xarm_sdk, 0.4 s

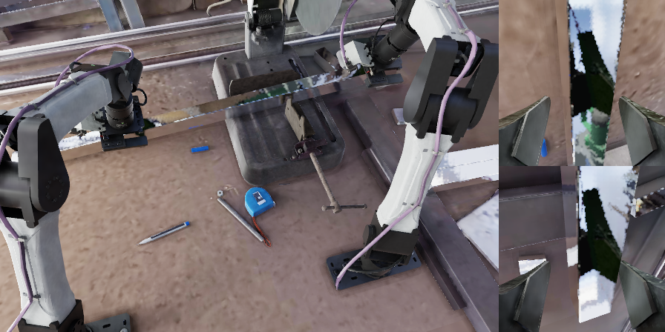R 435 -486 138, 32 17 -93, 94 2 33, 77. L 463 153 63, 32 24 -92, 94 2 33, 76. Camera -125 5 717, 52 -14 -84, -26 -97 0
right.set_servo_cartesian([435.3, -485.8, 137.6, 160.5, -8.7, 94.1])
right.set_gripper_position(748)
left.set_servo_cartesian([462.8, 153.0, 62.8, 160.2, -12.4, 95.9])
left.set_gripper_position(746)

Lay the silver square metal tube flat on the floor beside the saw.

right.set_servo_cartesian([440.5, -483.7, 133.0, 160.0, -7.9, 93.3])
right.set_gripper_position(744)
left.set_servo_cartesian([464.1, 157.7, 52.4, 160.8, -12.3, 95.2])
left.set_gripper_position(742)
